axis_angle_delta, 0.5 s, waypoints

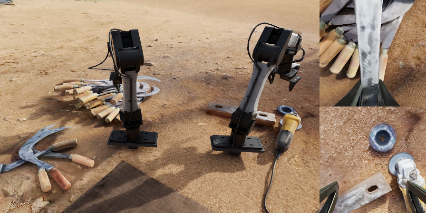R 318 -485 181, 16 -19 -97, -75 -67 0, 97. L 236 312 158, 12 5 -99, 9 -100 -4, 22. Camera -742 54 701, 84 6 -54, 7 -100 0

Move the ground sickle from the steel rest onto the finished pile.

right position: 0.0 0.0 -0.2; rotation: 0.75 0.66 -0.08 0.4; gripper: 9.8
left position: -11.2 14.2 2.2; rotation: 0.10 -0.15 0.98 28.4; gripper: 0.0
